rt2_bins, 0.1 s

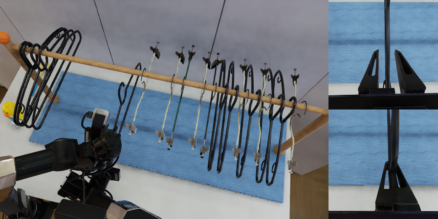R 242 66 87, 92 0 -40, 1 -100 1, 4. L 303 70 192, 76 1 -65, 1 -100 -1, 27. Camera 51 -167 982, 41 10 -91, 24 -97 0

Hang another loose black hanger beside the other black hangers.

0 128 128 128 128 128 128 255 128 128 128 128 128 128 180
